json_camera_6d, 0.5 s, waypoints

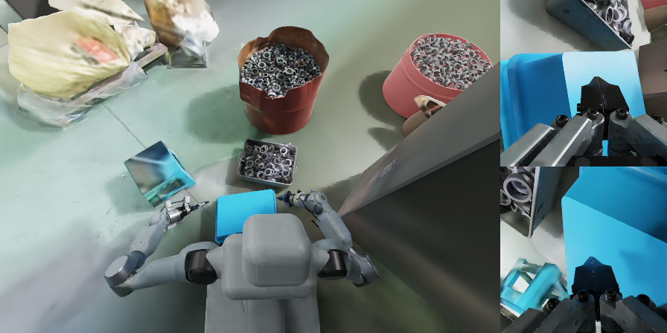R 166 191 1352, -58 5 81, 24 96 12, 0. L -257 216 1347, 76 -25 60, 57 -19 -80, 0. Camera 1550, 0 -40 -92
{"right": {"position": [0.166, 0.191, 1.352], "rotation": [0.777, -0.266, 0.571, 0.245, 0.963, 0.116], "gripper": 0.000}, "left": {"position": [-0.257, 0.216, 1.347], "rotation": [-0.318, -0.948, 0.005, 0.567, -0.194, -0.800], "gripper": 0.000}}

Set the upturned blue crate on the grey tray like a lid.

{"right": {"position": [0.216, 0.198, 1.366], "rotation": [0.785, -0.447, 0.428, 0.252, 0.862, 0.439], "gripper": 0.000}, "left": {"position": [-0.285, 0.230, 1.366], "rotation": [-0.638, -0.732, 0.239, 0.477, -0.620, -0.624], "gripper": 0.000}}
